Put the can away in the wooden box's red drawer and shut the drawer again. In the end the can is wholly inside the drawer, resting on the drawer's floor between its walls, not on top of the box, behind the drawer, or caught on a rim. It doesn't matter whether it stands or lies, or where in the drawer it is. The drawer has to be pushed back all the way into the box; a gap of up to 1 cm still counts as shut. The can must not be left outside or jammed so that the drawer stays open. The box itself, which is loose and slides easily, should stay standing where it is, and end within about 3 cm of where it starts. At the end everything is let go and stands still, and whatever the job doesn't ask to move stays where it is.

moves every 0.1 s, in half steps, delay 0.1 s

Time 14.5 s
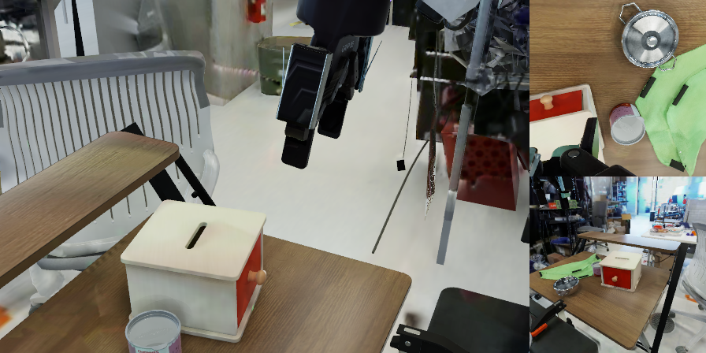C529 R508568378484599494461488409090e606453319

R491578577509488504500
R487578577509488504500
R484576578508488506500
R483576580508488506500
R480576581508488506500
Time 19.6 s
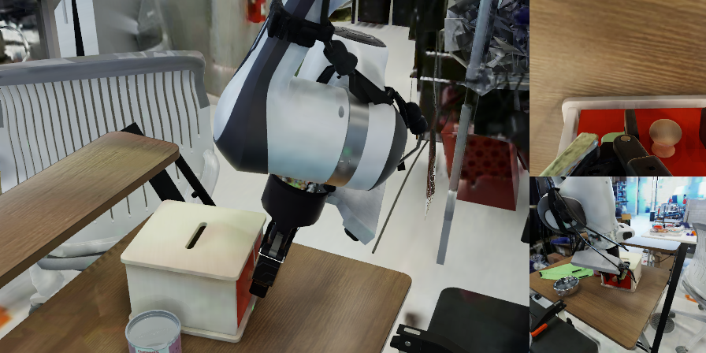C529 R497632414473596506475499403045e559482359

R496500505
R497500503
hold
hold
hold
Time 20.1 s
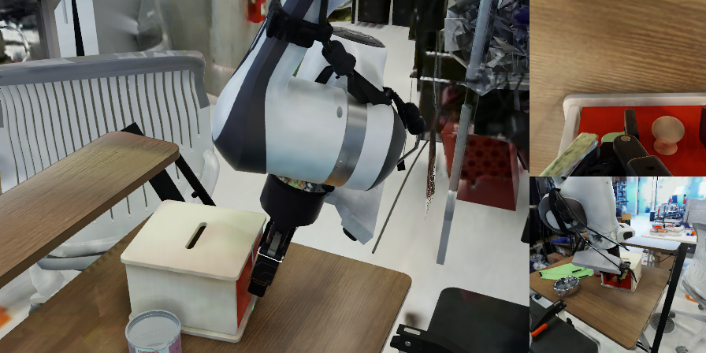C529 R497632415473596506476500403045e559482359

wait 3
R500498500501500503460
R500498500501500503460
R502500501499500502460
R503500499500500500468
R503500499500500500478
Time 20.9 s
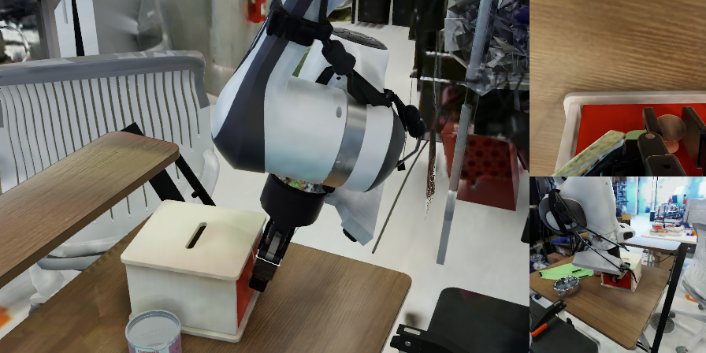C529 R496632415472596507476500403021e559482360

R503500499500500500478
R503500497500500500478
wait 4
R519500493
R535500490
R563500483
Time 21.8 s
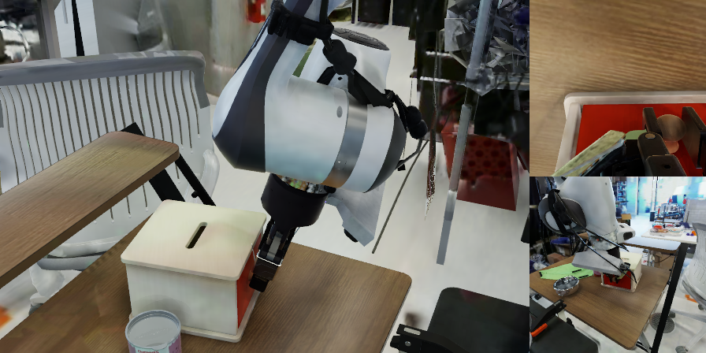C529 R497632415471596507476500403021e561482361

R586498476
R598498472
R596498473
R583498477
R558498483
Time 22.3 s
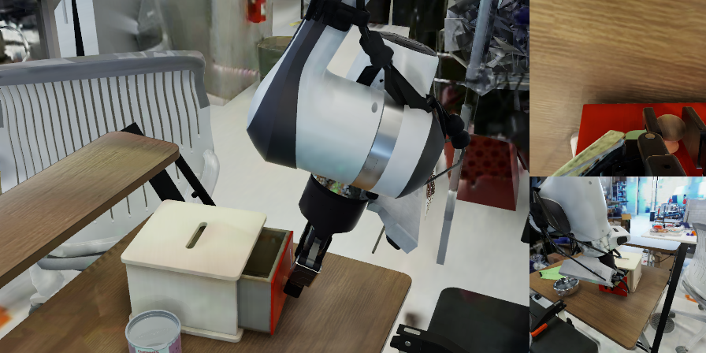C529 R509632412471595507476500403021e568479364

R547498484
R539498487
R537498486
R534496487
R532496488
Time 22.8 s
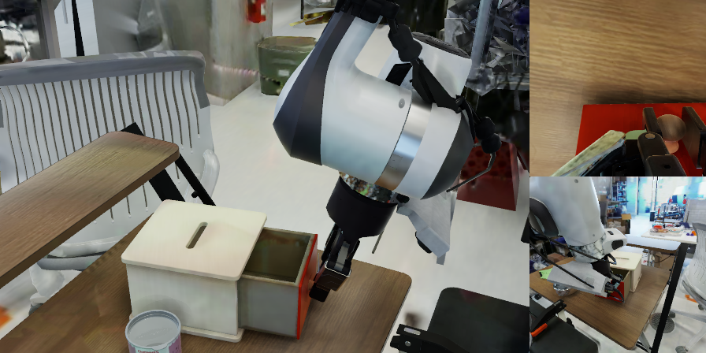C529 R516632410471596507476500403021e574478367

R529496489
R527496488
R527496488
R522496490
R517496492
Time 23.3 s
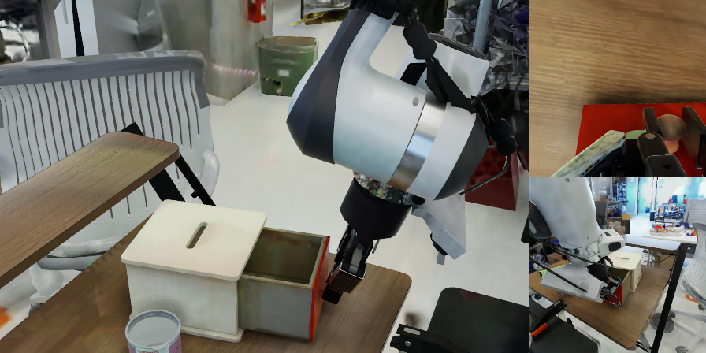C529 R521632409471596507476500403021e578477368

R510496492
R508496493
R507496494
R504496495
R502496496
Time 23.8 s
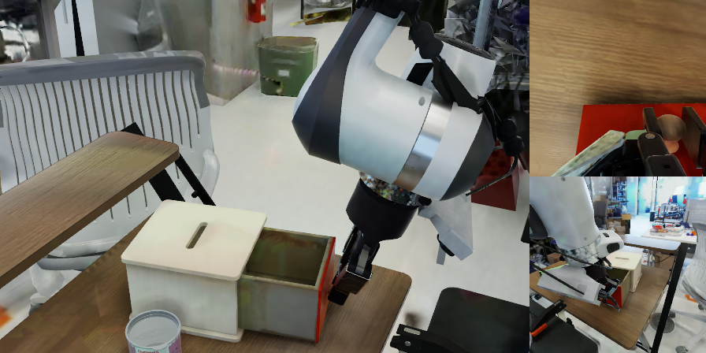C529 R522632409472596507475500403021e579477368

R499496497
R496496498
R496496500
R496496500
R496498500
R496498500
R496498500
R496498500
R496498500
R496498500
R496498500
R496498500
hold
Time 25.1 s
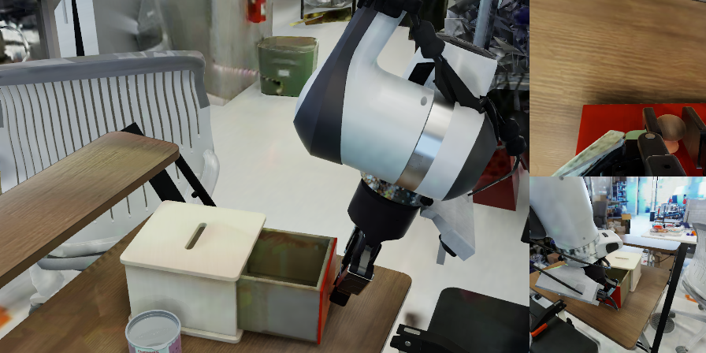C529 R522632408472596507476500403021e579476368

hold
hold
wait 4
R501500503500502500514
R501500503500502500510
R501500503500502500510
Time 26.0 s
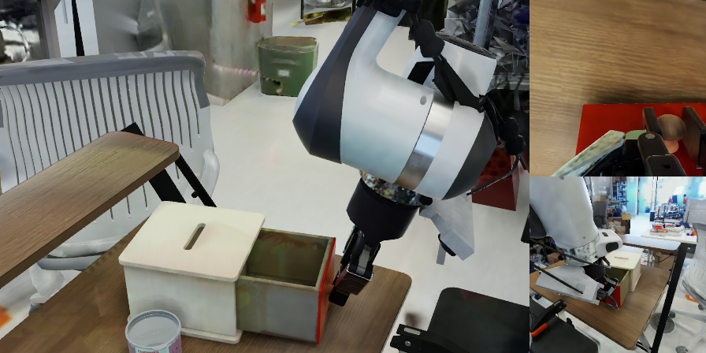C529 R522631408472596507476500403025e578476367

hold
R503504499
R503508497
R503508497
R503508497
R503508497
R501508498
R501506498
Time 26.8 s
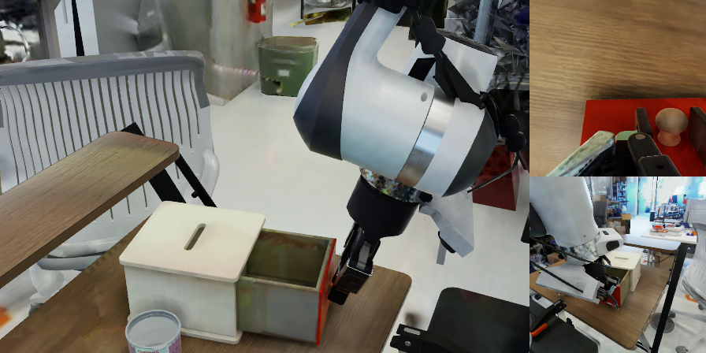C529 R522631408472596507475500403031e578475366

R508470497499506497540
R517432497499512497540
R502402490497526497540
R486378483497536497540
R457394469497546497536
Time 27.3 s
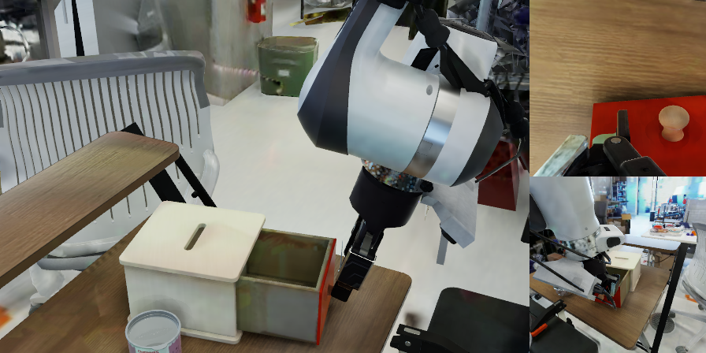C529 R523626409475596507467498405059e576472360

R433420458495550498526
R422454453493552497516
R419478461492554494506
R419492470492554494500
R412496480494556495500
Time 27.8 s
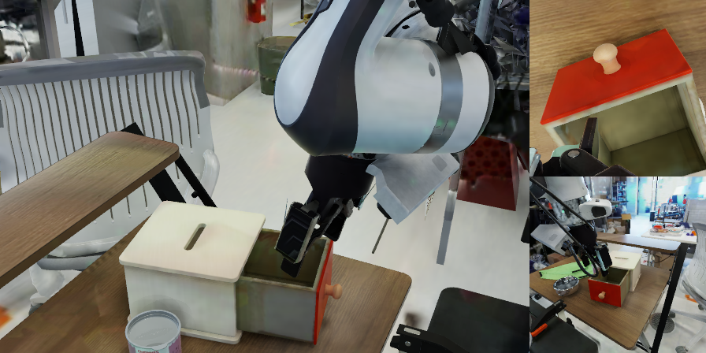C529 R510614402480597511440497420090e569465341

R407500486494556495500
R405504492494556493500
R402506493493554492500
R401508494493554492500
R400508494495554491500
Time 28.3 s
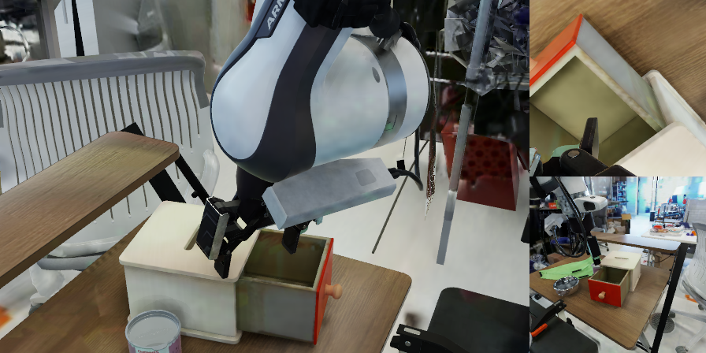C529 R491612395488599511414495449090e558468331

R400508494495554491500
R404510493495552491500
R414510496495546491500
R428512500497538492500
R451512506498526495500
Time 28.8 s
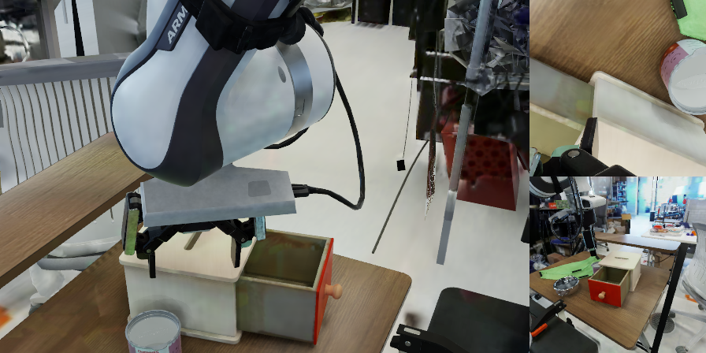C529 R477611391494599510403497476090e550474324

R460512506498520495500
R467510505498518495500
R468508503497518497500
R467506500497516497500
R470508497497514497500
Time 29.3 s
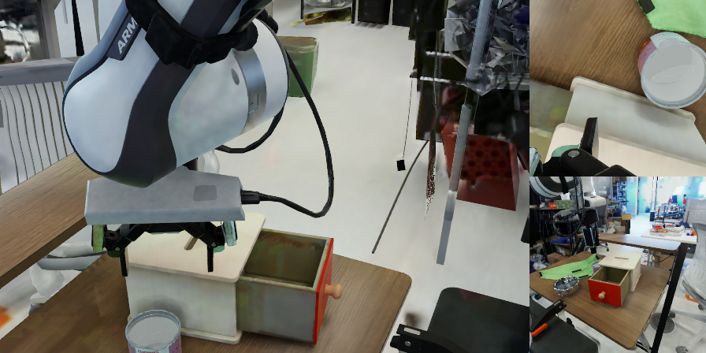C529 R470612391497599510401498489090e545478323

R472508498497512497500
R473508496497512497500
R475508497496512498500
R478508499496508498500
R485510500496506498500
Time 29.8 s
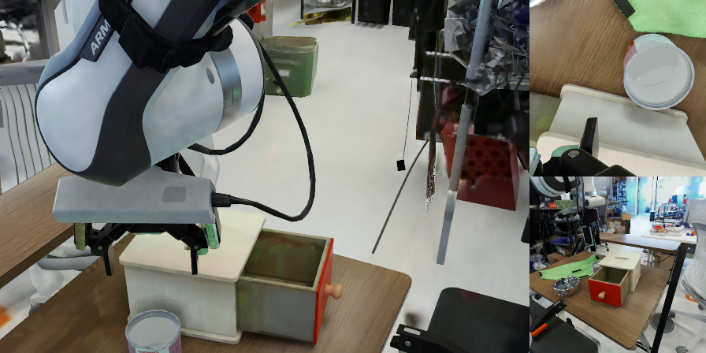C529 R466611390499600509400499497090e543480322

R489510499
R491510500
R493508501
R494508499
R494508499
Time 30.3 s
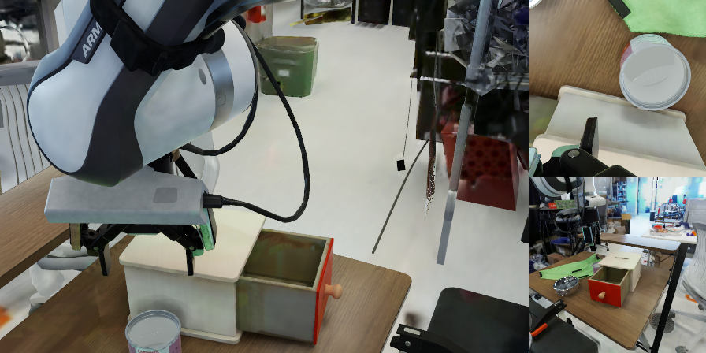C529 R465612390500600509400500498090e542481322

R494506499
R496504500
hold
hold
hold
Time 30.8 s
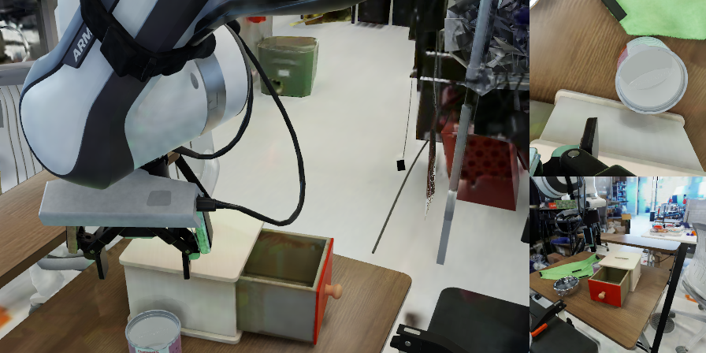C529 R464613390500600508400500499090e541483322

hold
hold
hold
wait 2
R502530496
R502558496
